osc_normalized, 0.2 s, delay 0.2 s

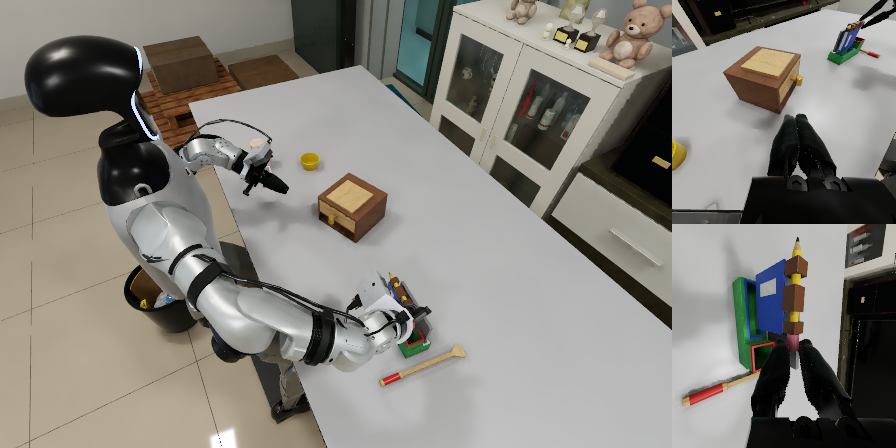R 340 -324 102, 68 30 -67, 72 -10 69, 11. L 257 94 111, 65 -64 -42, -70 -71 0, 0. Camera 63 -555 719, 31 59 -74, 89 -46 0

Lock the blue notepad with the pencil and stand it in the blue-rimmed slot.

[-0.003, 0.001, 0.000, -0.004, -0.005, -0.005, 1.00, 0.000, 0.000, 0.000, 0.000, 0.000, 0.000, 1.00]
